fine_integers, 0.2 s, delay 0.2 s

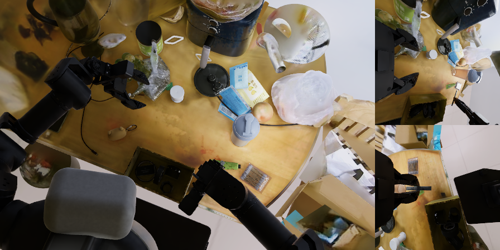R 324 -201 90, 18 -5 -98, 27 96 0, 14. L 497 115 117, 16 -64 -75, -97 -26 1, 73. Camera 131 -184 1410, 24 9 -97, 37 -93 0
32399,-20118,9005,4041,29289,-387,1393,49686,11459,11742,20570,-15764,7665,7345

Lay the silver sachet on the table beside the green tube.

30253,-22396,3411,6408,28967,-549,0,56026,6173,10044,20356,-17904,5802,7367
